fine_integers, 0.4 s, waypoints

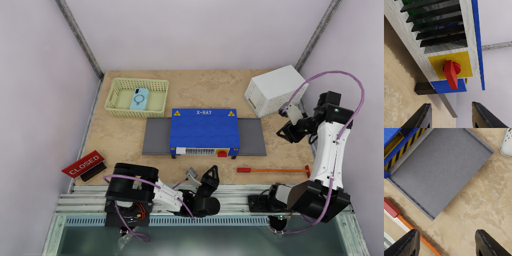R 235 -320 229, 37 32 -87, 65 -76 0, 43. L 117 -52 104, 91 -39 -16, 7 -24 97, 31. Camera -166 25 949, 50 1 -87, 0 -100 -1
23516,-32048,22927,-26982,-10035,-7033,4319,11668,-5200,10443,16287,8567,9887,3101

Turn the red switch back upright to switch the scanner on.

23529,-32051,22928,-26983,-10037,-7040,4374,12085,-6936,9279,14404,9359,8652,2968
